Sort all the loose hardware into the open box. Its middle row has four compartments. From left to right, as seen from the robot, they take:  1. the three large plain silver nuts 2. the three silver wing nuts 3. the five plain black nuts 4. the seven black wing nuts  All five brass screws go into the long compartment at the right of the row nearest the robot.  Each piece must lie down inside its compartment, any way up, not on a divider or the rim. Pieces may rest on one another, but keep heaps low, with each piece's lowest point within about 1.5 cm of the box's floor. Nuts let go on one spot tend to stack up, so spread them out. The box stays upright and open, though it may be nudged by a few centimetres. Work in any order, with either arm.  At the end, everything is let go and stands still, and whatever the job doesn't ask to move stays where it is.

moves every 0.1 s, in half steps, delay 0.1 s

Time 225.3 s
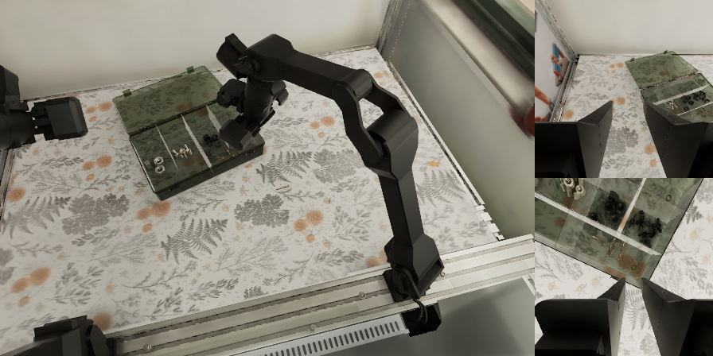C558 R493656382485598514553496585018 L403608353484567573598500521035

R543540442498446481500
R546540440496444483500
R548540441496444483500
R547534443495448485500
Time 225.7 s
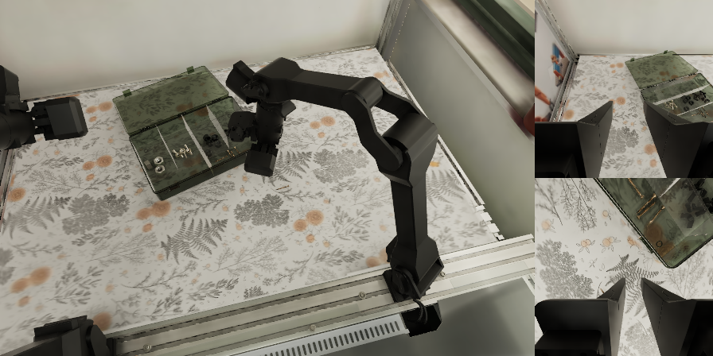C558 R503665368493600505512495599018 L403608353484567573598500521035

R544530448497454487500
R536526455496460491500
R528520467497470493500
R517512479497482495500
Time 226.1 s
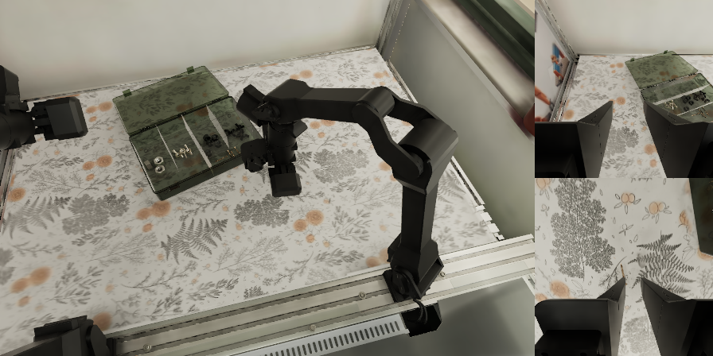C558 R510669360498600501486498599018 L403608353484567573598500521035

R508504491498494500500
hold
hold
hold
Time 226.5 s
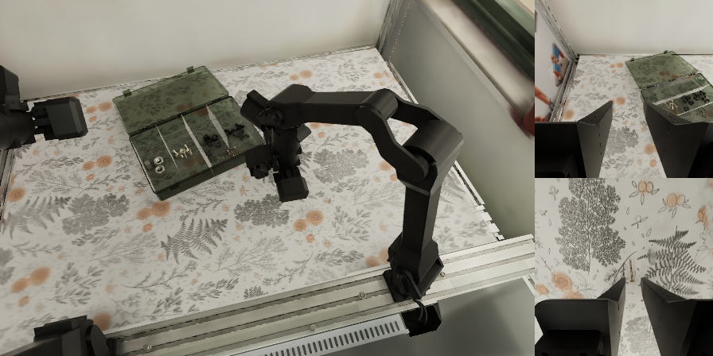C558 R512670358499600500481500598018 L403608353484567573598500521035

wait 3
R500510502
R498522502
R498530500
R500530502
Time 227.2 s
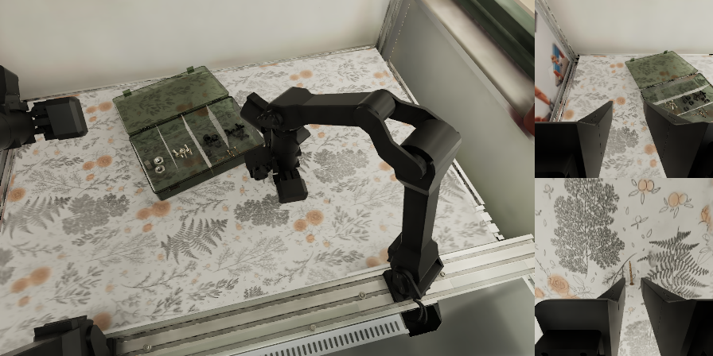C558 R512673358499600500481499598018 L403608353484567573598500521035

R500524500
R500514500
R500510500
R500506500
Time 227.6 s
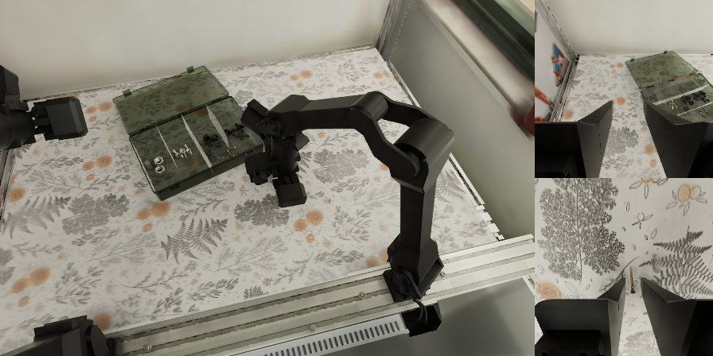C558 R512677358499600500481499598018 L403608353484567573598500521035

hold
R500502498500500498483
R500502500500500500483
hold
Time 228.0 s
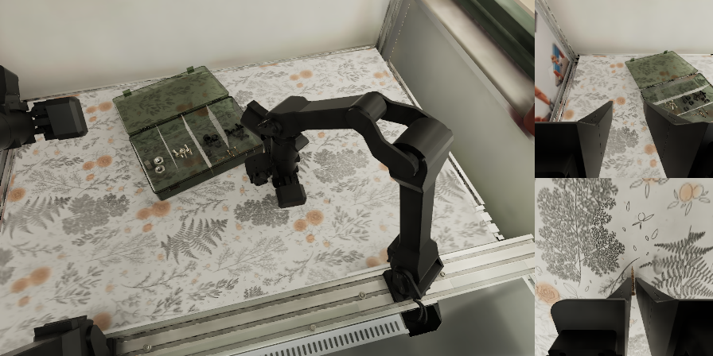C558 R511677358499600500481499598004 L403608353484567573598500521035

hold
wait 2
R500478500
R500456498
R490446508502510500498
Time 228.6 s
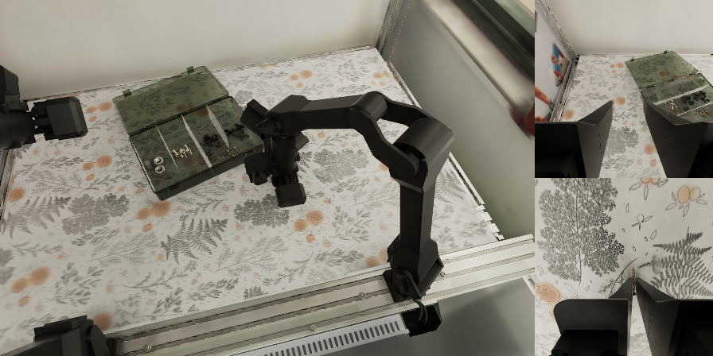C558 R511675358499600500481500598003 L403608353484567573598500521035

R480450516502520502498
R475450521501526504498
R477454520499526504498
R487472512500514502498
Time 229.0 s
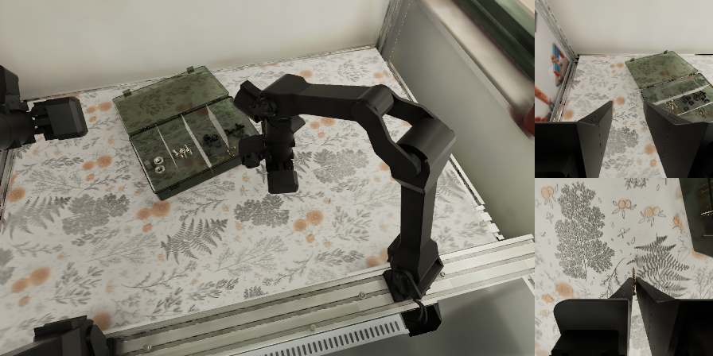C558 R508665361498600501494499600003 L403608353484567573598500521035

R495490505
hold
hold
hold
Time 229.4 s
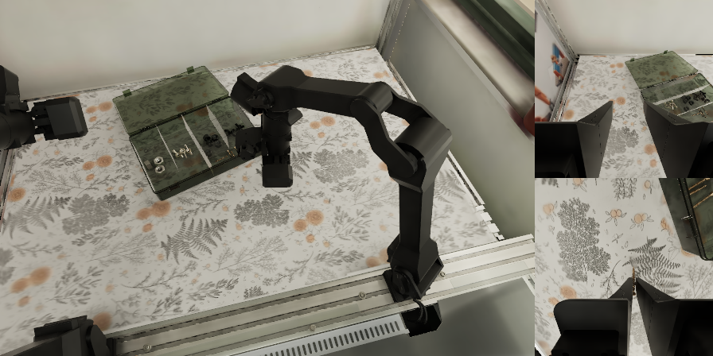C558 R507663362497600501498499600003 L403608353484567573598500521035

R495496503500504500498
R488494510500512502498
R475492519502522502498
R467490530501530504498
R459488536501538504498
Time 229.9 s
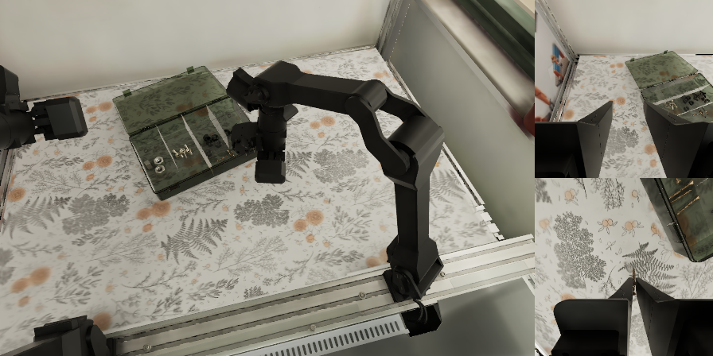C558 R503662365497600502508498600003 L403608353484567573598500521035

R452488541501546506498
R449490544501550506498
R449492544501552506498
R452494541499552506498
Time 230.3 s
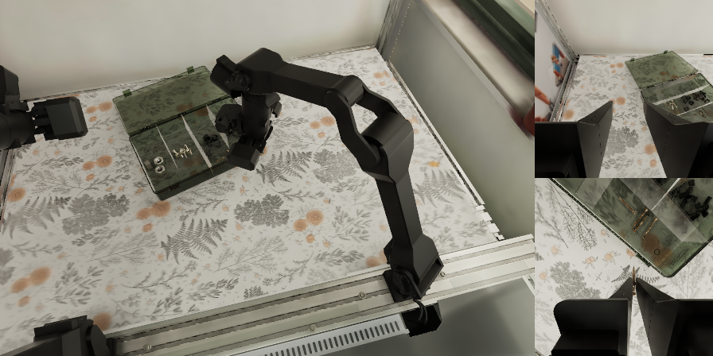C558 R494661373495600505539498592003 L403608353484567573598500521035

R455496537498552508498
R460498532498548508498
R465500527498544508498
R471500522499536506498
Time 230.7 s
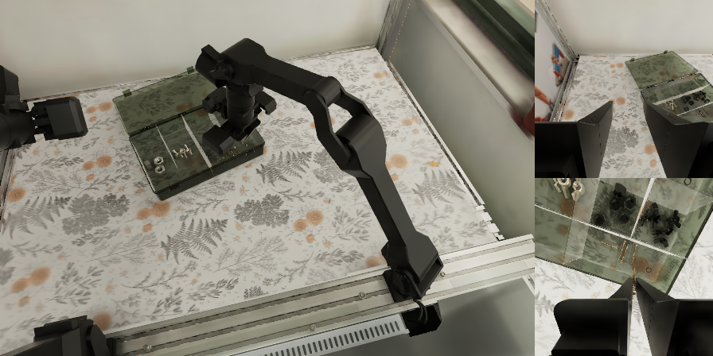C558 R485660381493599507568500573003 L403608353484567573598500521035

R478502516499526504498
R490502510500516502498
R497502503500508500498
hold
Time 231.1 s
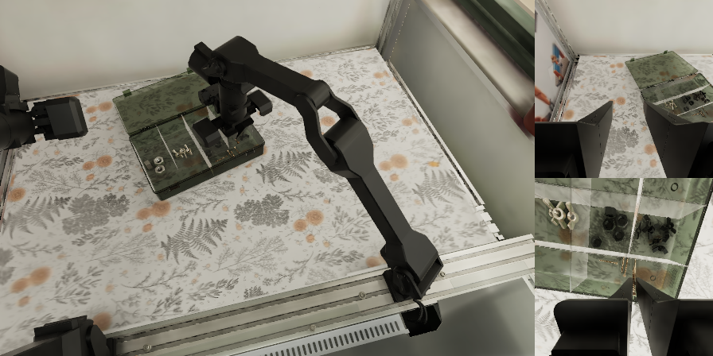C558 R481661383492599508579501561003 L403608353484567573598500521035

hold
hold
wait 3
R500512500
R500522502
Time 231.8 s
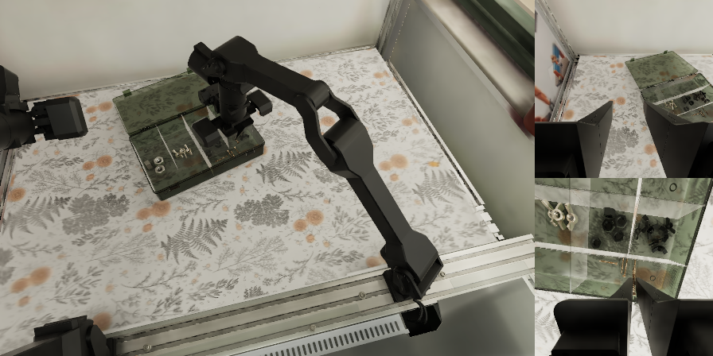C558 R481661383493599508580501561003 L403608353484567573598500521035

R502528502
R500526502
R500526502
R500526502
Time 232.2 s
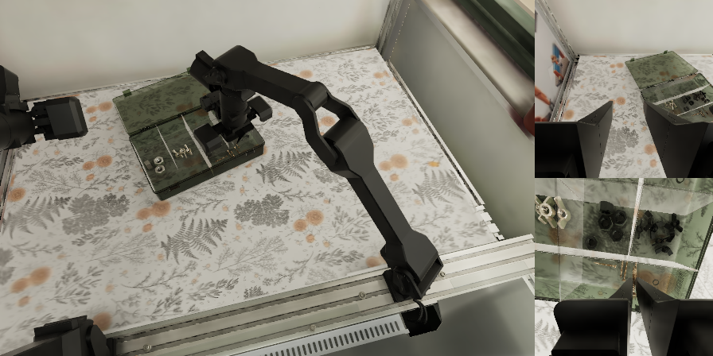C558 R481666384493599508580501561003 L403608353484567573598500521035

R500528500
R500526500
R502524502
R502520500
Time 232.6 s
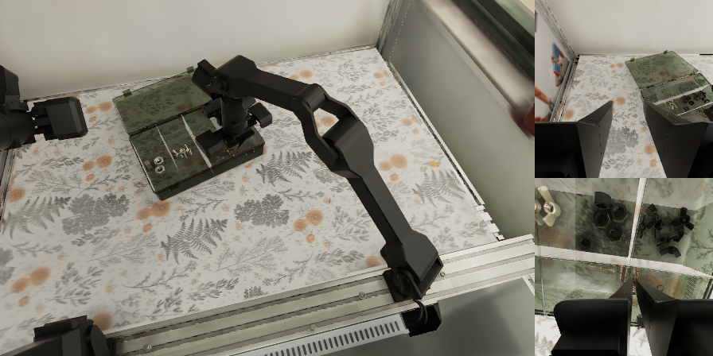C558 R481672384493599508580501561003 L403608353484567573598500521035

R502514502
R500508500
R500502500500500502514
R500502500498500500508
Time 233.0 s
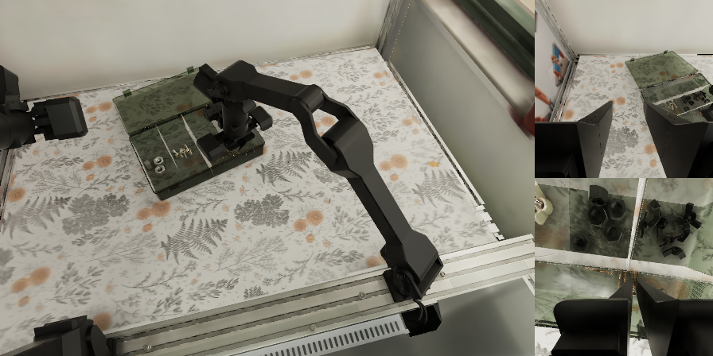C558 R481674384493599508580501560003 L403608353484567573598500521035

R502500502500500500506
R500498500500498500494
R502498500500498500506
hold
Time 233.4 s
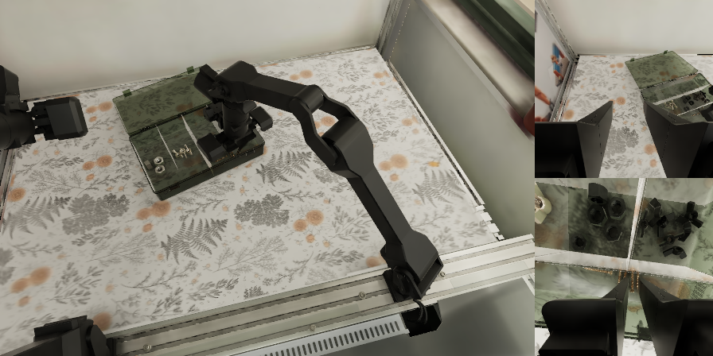C558 R481674384493599508580501561011 L403608353484567573598500521035

hold
hold
hold
R498480498
R499458496
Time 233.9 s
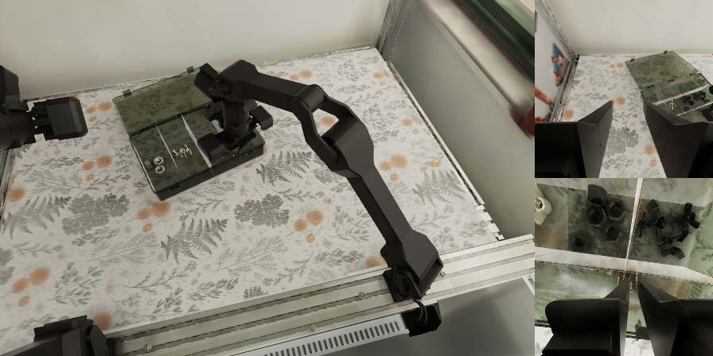C558 R482674384493599508580501561009 L403608353484567573598500521035

R498436491
R499426487
R516440493505504503526
R535460499511508504526
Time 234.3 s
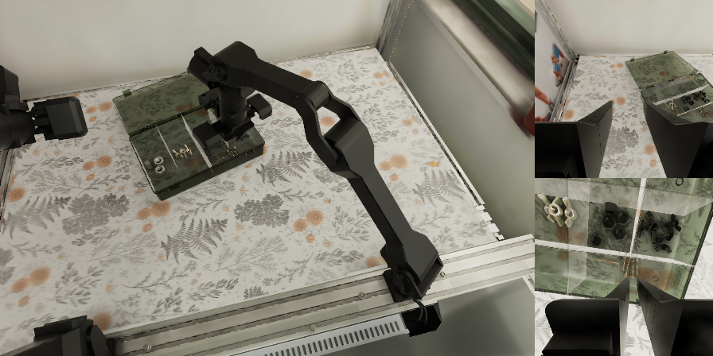C558 R481661382492599508579501561016 L403608353484567573598500521035

R526484504507506504513
R510498502
hold
hold
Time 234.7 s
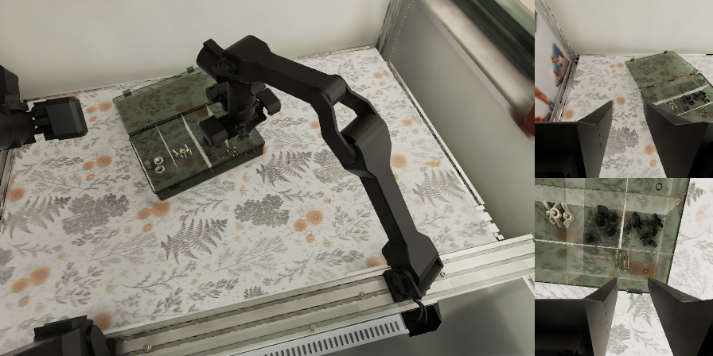C558 R485658383491599513581500558035 L403608353484567573598500521035

hold
R505494503
R519476514505504505500
R543452528510510510500
R567428541517514514500
R587412543521516517500
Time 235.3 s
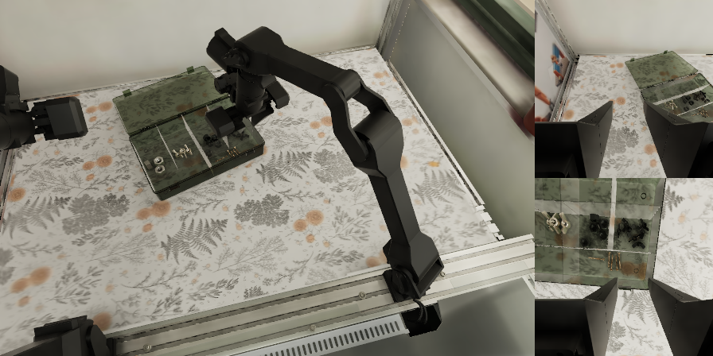C558 R491652386487598518584501555035 L403608353484567573598500521035

R606404539525518518500
R620398532529522518500
R629400520533524517500
R634404506533524515500
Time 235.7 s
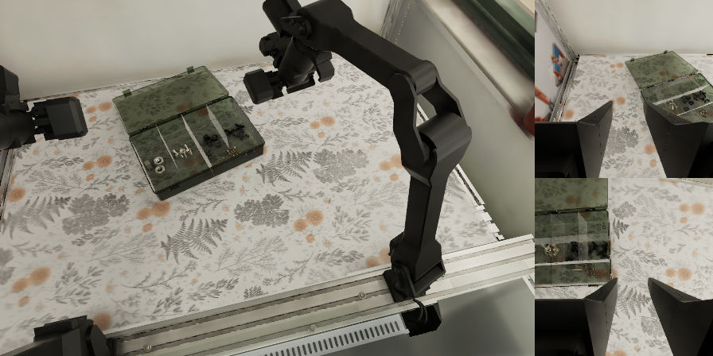C558 R512632394479590538590503543035 L403608353484567573598500521035

R634412494534524513500
R627424482535522510500
R614434474533520507500
R597448470530518504500
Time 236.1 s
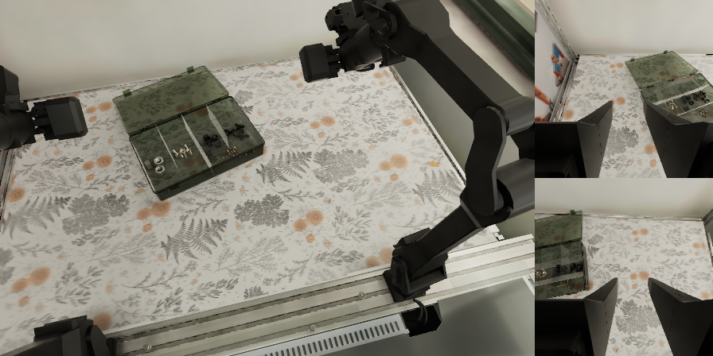C558 R538614393480576562596503528035 L403608353484567573598500521035

R578462470524516503500
R555474473518512502500
R532484484510508502500
R513494495
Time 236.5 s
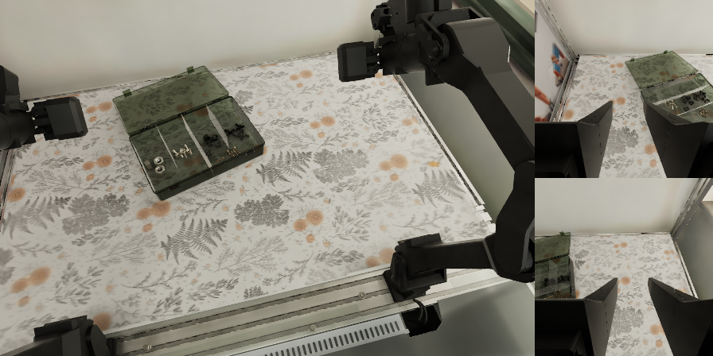C558 R552607388485565574598501519035 L403608353484567573598500521035

hold
hold
hold
hold
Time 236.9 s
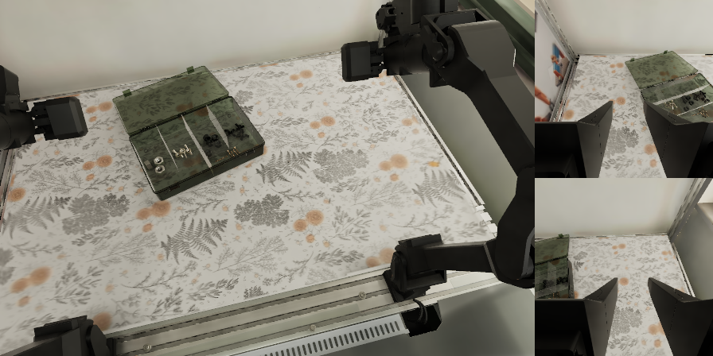C558 R553606387485564575598501518035 L403608353484567573598500521035

hold
hold
hold
hold
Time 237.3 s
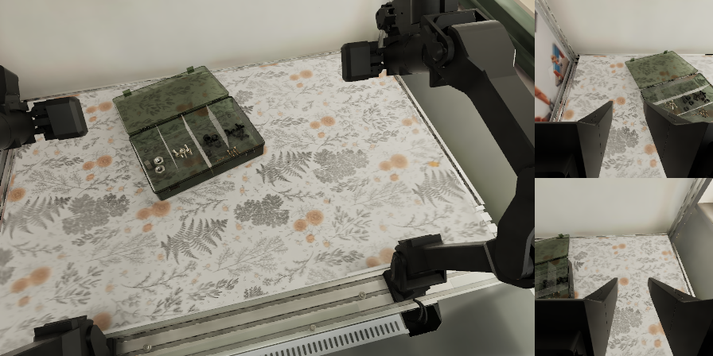C558 R553606387485564575598501518035 L403608353484567573598500521035

hold
hold
hold
hold
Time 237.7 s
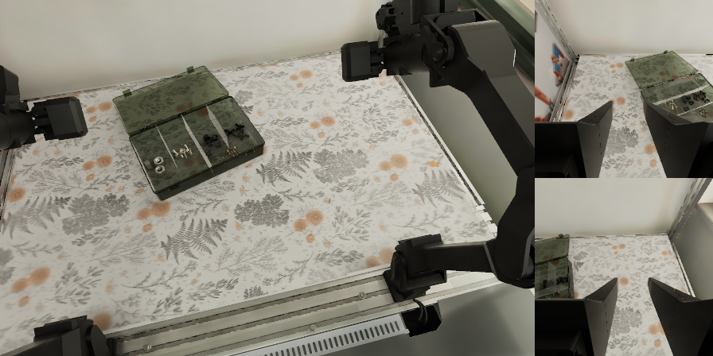C558 R553606387485564575598501518035 L403608353484567573598500521035

hold
hold
hold
hold
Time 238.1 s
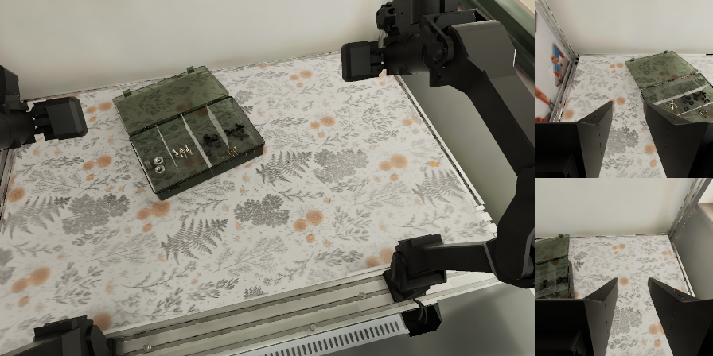C558 R553606387485564575598501518035 L403608353484567573598500521035

done
